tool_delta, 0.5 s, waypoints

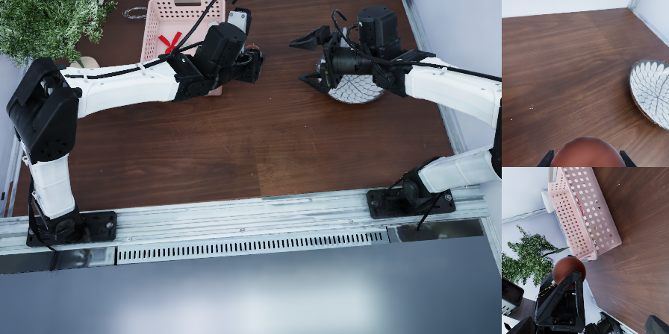R 102 660 539, -83 42 35, 30 88 -36, 81. L -4 684 572, 47 54 70, 88 -23 -41, 46. Camera 843, -1 92 39, 100 1 0

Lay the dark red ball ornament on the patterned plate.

R500472513509501498503 L514525506494515494489
